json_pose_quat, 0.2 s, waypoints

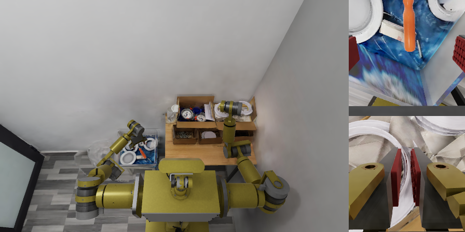R 592 -359 188, 49 -37 -79, -61 -79 -1, 8. L 496 310 -175, 0 0 -100, 51 -86 0, 83. Camera -183 30 1258, 56 -1 -83, 0 -100 0
{"right": {"position": [0.592, -0.359, 0.188], "rotation": [0.101, 0.896, -0.306, 0.305], "gripper": 0.008}, "left": {"position": [0.496, 0.310, -0.175], "rotation": [0.002, 0.965, 0.263, 0.001], "gripper": 0.083}}

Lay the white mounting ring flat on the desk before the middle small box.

{"right": {"position": [0.590, -0.356, 0.197], "rotation": [0.100, 0.897, -0.295, 0.314], "gripper": 0.001}, "left": {"position": [0.492, 0.310, -0.178], "rotation": [0.001, 0.965, 0.263, -0.001]}}
